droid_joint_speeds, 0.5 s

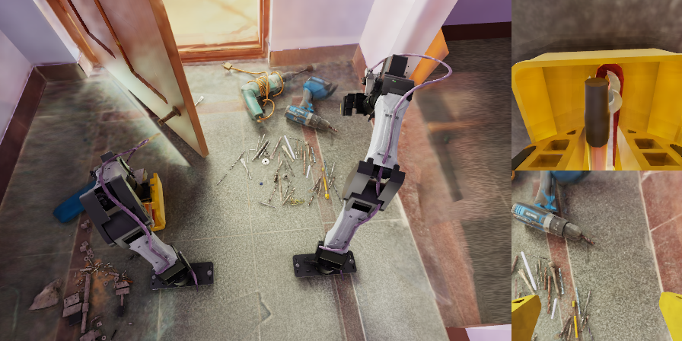R joints -23 108 117 -70 -8 -13, 420 -385 262, 48 -6 -87, -15 -99 -1, 94. L joints 30 101 62 -52 3 21, 257 368 36, 1 -6 -100, 16 -98 6, 24. Camera -142 -7 964, 47 -3 -88, -8 -100 -1

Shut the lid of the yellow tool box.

[0.00, 0.00, 0.00, 0.00, 0.00, 0.00, 0.00, 0.06, -0.08, 0.23, -0.31, 0.00, 0.06, 0.75]
